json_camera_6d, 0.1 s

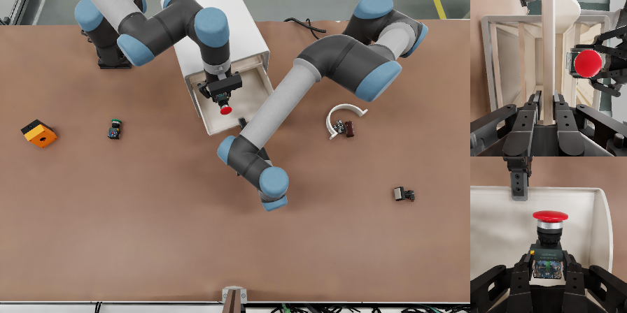R -46 -200 838, 2 34 94, -94 33 -10, 34. L 27 -111 870, -34 -89 31, -5 -31 -95, 14. Camera 938, -2 -34 -94
{"right": {"position": [-0.046, -0.200, 0.838], "rotation": [0.340, 0.883, -0.324, -0.940, 0.327, -0.095], "gripper": 0.034}, "left": {"position": [0.027, -0.111, 0.870], "rotation": [-0.940, 0.335, -0.065, -0.046, -0.313, -0.948], "gripper": 0.014}}

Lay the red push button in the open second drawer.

{"right": {"position": [-0.044, -0.201, 0.850], "rotation": [0.339, 0.885, -0.319, -0.941, 0.325, -0.097], "gripper": 0.000}, "left": {"position": [0.027, -0.111, 0.870], "rotation": [-0.940, 0.334, -0.065, -0.046, -0.312, -0.949], "gripper": 0.000}}
